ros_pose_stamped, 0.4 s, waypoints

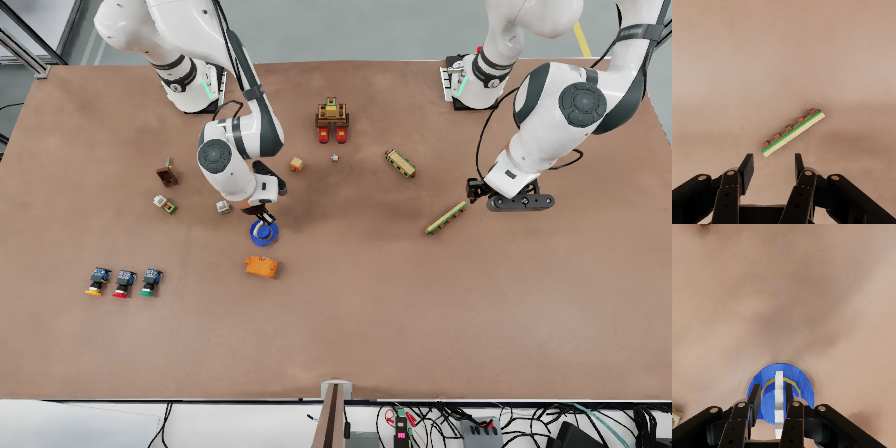R 498 -212 61, 0 4 -100, 67 74 3, 29. L 502 388 203, 0 -1 -100, 2 -100 1, 46. Camera 826 28 928, -33 -2 -94, 0 100 -2
right_pose: {position: {x: 0.4978, y: -0.2120, z: 0.0610}, orientation: {x: -0.359, y: -0.933, z: -0.020, w: 0.006}}
right_gripper: {position: 0.0287}
left_pose: {position: {x: 0.5016, y: 0.3882, z: 0.2034}, orientation: {x: 1.000, y: 0.010, z: -0.001, w: 0.004}}
left_gripper: {position: 0.0458}

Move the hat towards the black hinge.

right_pose: {position: {x: 0.5067, y: -0.2110, z: 0.0554}, orientation: {x: -0.357, y: -0.934, z: -0.021, w: 0.000}}
right_gripper: {position: 0.0002}
left_pose: {position: {x: 0.5016, y: 0.3878, z: 0.2033}, orientation: {x: 1.000, y: 0.011, z: 0.000, w: 0.003}}
left_gripper: {position: 0.0454}
